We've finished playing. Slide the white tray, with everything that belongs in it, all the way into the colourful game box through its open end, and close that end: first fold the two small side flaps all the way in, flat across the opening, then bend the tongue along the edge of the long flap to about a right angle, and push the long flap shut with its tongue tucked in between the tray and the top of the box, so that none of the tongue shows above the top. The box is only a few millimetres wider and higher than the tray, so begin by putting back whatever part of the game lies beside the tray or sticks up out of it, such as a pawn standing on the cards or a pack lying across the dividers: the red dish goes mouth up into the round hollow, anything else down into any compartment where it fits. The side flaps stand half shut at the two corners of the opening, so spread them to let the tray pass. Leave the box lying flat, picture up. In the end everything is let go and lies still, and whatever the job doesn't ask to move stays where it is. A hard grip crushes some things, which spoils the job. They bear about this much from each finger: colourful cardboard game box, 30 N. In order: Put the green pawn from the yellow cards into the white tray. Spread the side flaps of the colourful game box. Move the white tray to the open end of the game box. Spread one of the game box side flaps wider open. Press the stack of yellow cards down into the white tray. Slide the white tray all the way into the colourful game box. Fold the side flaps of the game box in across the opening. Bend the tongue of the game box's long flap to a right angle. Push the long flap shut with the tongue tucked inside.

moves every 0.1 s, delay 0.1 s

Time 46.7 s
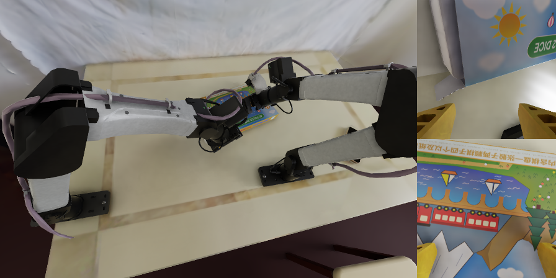C564 R554633359471585545583498556094 L529633312545587522578450538067

R500513487494498499500 L463490518501498498516
R500513486494498499500 L463487518
R500513487495498499500 L469482523502501495500
R500513487495498499500 L474482526503503493500
R500513487495498499500 L475488522502504495500
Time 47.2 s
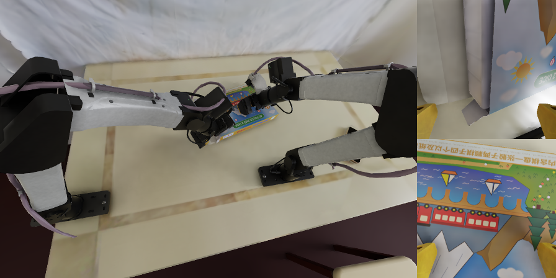C564 R554633359471585545583498556094 L519633321544586525576449541093

R500513487495498499500 L478493526502504496500
R500513487495498499500 L484495529502505495500
R500513487494498499500 L486497530502505495500
R500513487494498499500 L495499533501505496500
R500513487495498499500 L506501534501505497500
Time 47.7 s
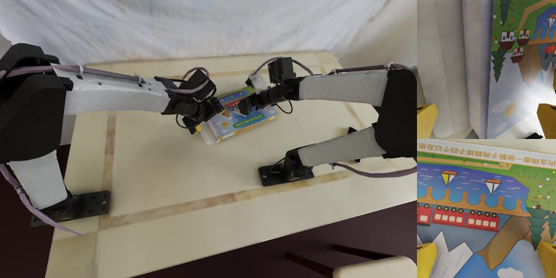C564 R554633359471585545583498556094 L512631335548583528573444540093

R500513487495498499500 L516501521500506497500
R500513487495498499500 L519500506500506498500
R500513487495498499500 L518498501499506498500
R500513487495498499500 L516497502500505498500
R500513487494498499500 L516498502500504499500
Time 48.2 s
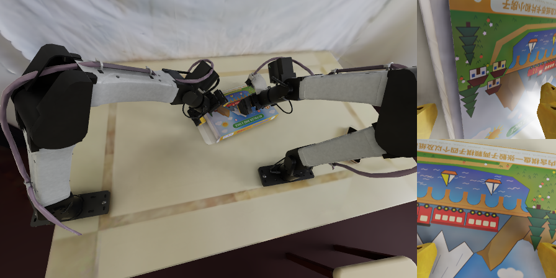C564 R554633359471585545583498556094 L517632343550582528572443538093

R500513486494498499500 L515499502500504499500
R500513487495498499500 L516499503500503499500
R500513487495498499500 L516499503500503499500
R500513487495498499500 L511499501500503499500
R500513487495498498500 L510498500500503498500
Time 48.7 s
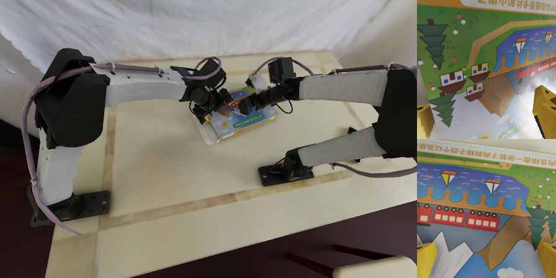C564 R554633359471585545583498556094 L521632345549583526574444538093

R500513487495498498500 L508495498501503497500
R500513487495498498500 L506491497501503496500
R500513487495498498500 L501491482501503496500
R500513487495498498500 L497490468501503497500
R500513487495498498500 L493489455501503497500
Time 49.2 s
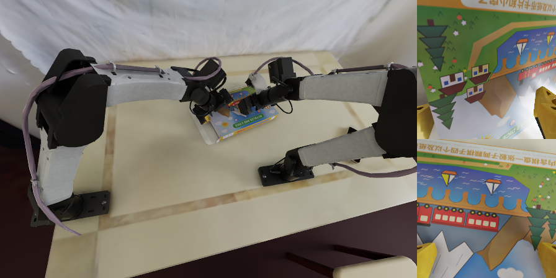C564 R554633359471585545583498556094 L521633343549583526574444538093

R500513487495498499500 L492483451500502497500
R500513487495498498500 L491479455
R500513487495498498500 L490481461
R500513487495498498500 L499488463500498501500
R500513487495498498500 L507493466499498503500
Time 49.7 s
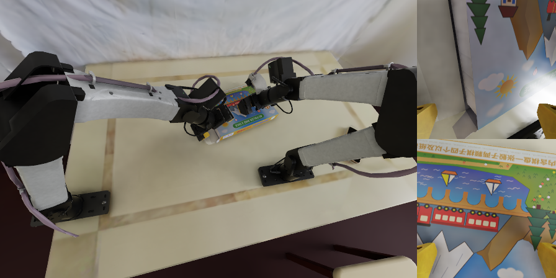C564 R554633359471585545583498556094 L520632324551583524575444535093

R500513487495498499500 L511496470499498503500
R500513487495498498500 L510492482
R500513487495498498500 L513492494500497500500
R500513487495498498500 L513495500500497501500
R500513487495498499500 L515498502
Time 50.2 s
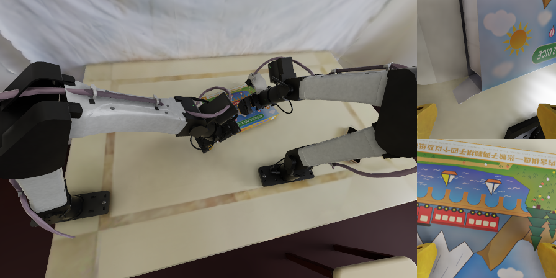C564 R554633359471585545583498556094 L525631314547586522577448537093

R500513487495498498500 L512503499499499502500
R500513487495498498500 L509504499
R500513487495498498500 L509502500
R500513487495498498500 L508501500
R500513487495498498500 L507501499500499501500
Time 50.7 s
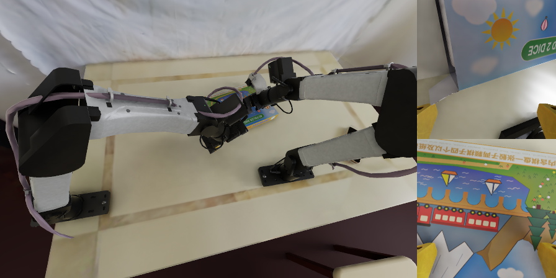C564 R554633359471585545583498556094 L530632314545586522578450537093

R500513487495498498500 L507502499
R500513487495498498500 L505502499
R500513487495498499500 L502501500
R500513487495498498500
R500513487495498498500
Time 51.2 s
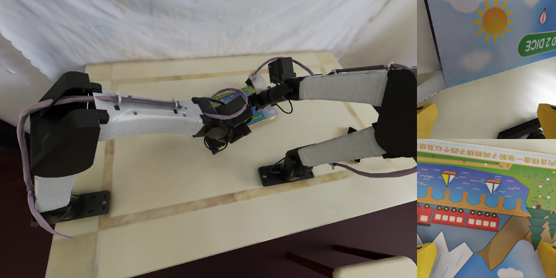C564 R554633359471585545583498556094 L532633313544587522578451538093

R500513487495498498500
R500513487495498498500
R500513487495498498500
R500513487495498498500
R500513487495498498500
R500513487495498498500
R500513487495498498500
R500513487495498498500
R500513487495498498500
R500513487495498499500 L498500505499499500500
R500513487495498499500 L495500509499498500500
R500513487495498498500 L492500516
R500513487495498498500 L489500523
R500513487495498498500 L486500527
R500513487495498498500 L487500527
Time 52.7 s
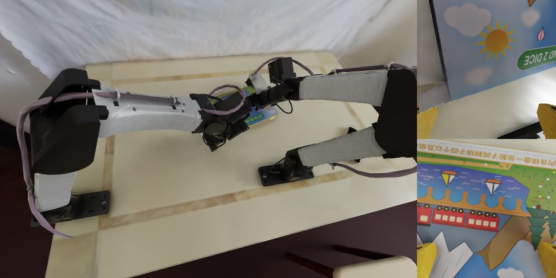C564 R554633359471585545583498556094 L531633316543587523577451540093

R500513487495498499500 L495501520
R500513487495498498500 L504500513500504500500
R500513487495498498500 L509500509500504500500
R500513487495498498500 L511500508500504499500
R500513487495498498500 L505497505500503499500
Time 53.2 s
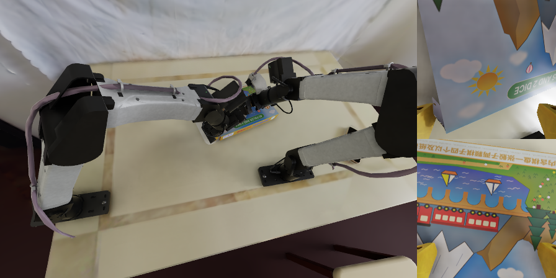C564 R554633359471585545583498556094 L530633325542587524577451541093

R500513487495498498500 L499494501499503499500
R500513487495498498500 L484492504
R500513487495498498500 L470490508
R500513487495498498500 L456488510
R500513487495498498500 L467482507501502497500
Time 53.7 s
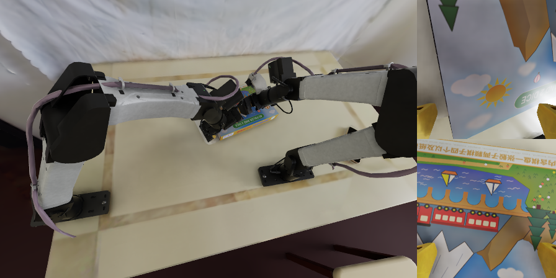C564 R554633359471585545583498556094 L525635327540589522578454542093

R500513487495498498500 L474477512502501495500
R500513487495498498500 L474480518503499495500
R500513487495498498500 L470485519502498497500
R500513487495498498500 L470488528502496497500
R500513487495498498500 L475489533502495496500
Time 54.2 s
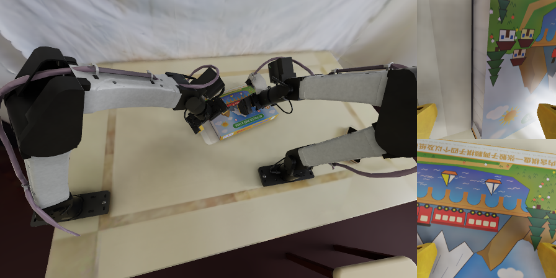C564 R554633359471585545583498556094 L513633335540588526575452546093

R500513487495498498500 L479491535502494496500
R500513487495498498500 L486492525501497497500
R500513487495498498500 L488491527502496496500
R500513487495498498500 L487493532502495496500
R500513487495498498500 L481497538501494497500
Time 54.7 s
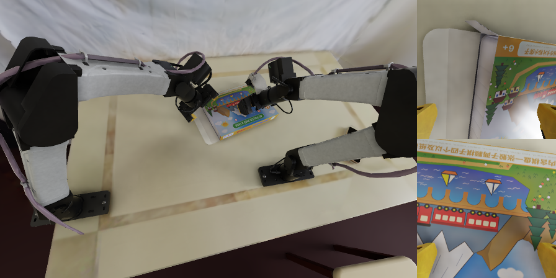C564 R554633359471585545583498556094 L505630348540586532569449552093

R500513487495498498500 L485499529501495498500
R500513487495498498500 L486500528501495498500
R500513487495498498500 L486499531501494497500
R500513487495498498500 L486499536501493497500
R500513487495498498500 L492503541500493497500
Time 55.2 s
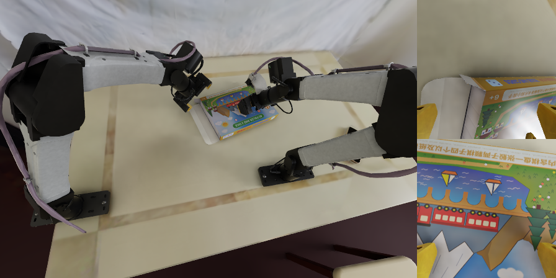C564 R554633359471585545583498556094 L499630361538585537562447557093

R500513487495498498500 L503506541500495498500
R500513487495498498500 L509508531500497498500
R500513487495498498500 L513503504500500499500
R500513487495498498500 L515495481
R500513487495498498500 L512491481
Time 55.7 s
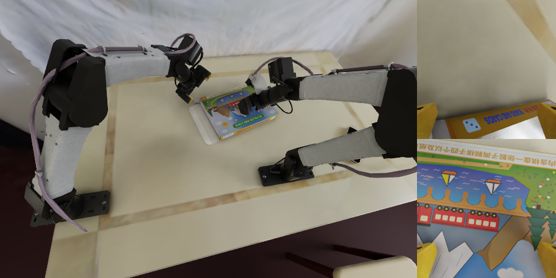C564 R554633359471585545583498556094 L500633373537584540558446561093

R500513487495498498500 L512492475
R500513487495498498500 L513488473500501497500
R500513487495498498500 L515488481501501497500
R500513487495498498500 L516487494502500497500
R500513487495498498500 L515486501502500497500
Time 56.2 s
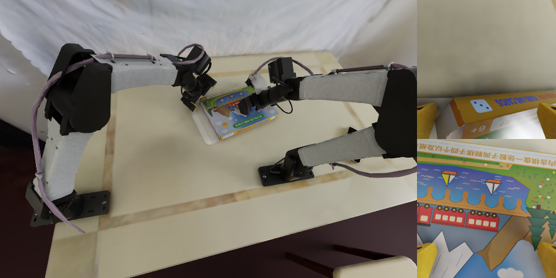C564 R554633359471585545583498556094 L506636365536585538560448561093

R500513487495498498500 L515486505502499497500
R500513487495498498500 L511486504503500497500
R500513487495498498500 L504489499
R500513487495498498500 L492491485
R500513487495498498500 L483489474
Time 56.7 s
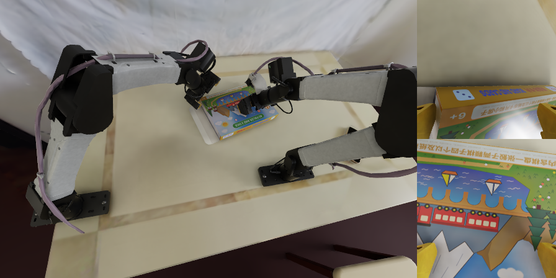C564 R554633359471585545583498556094 L509632366537584539558446560093

R500513487495498498500 L477485466
R500513487495498498500 L480476463502503497500
R500513487495498498500 L484473461504505496500
R500513487495498498500 L486478462503507496500
R500513487495498498500 L491485458503511496500
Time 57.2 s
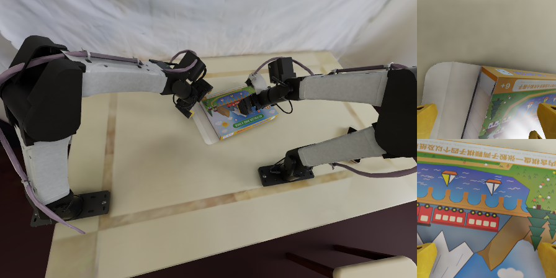C564 R554633359471585545583498556094 L501632353538584539559446560093

R500513487495498498500 L495490454503516495500
R500513487495498498500 L497492452503518495500
R500513487495498498500 L499492452503520495500
R500513487495498498500 L499493456503519495500
R500513487495498498500 L499494460503518495500
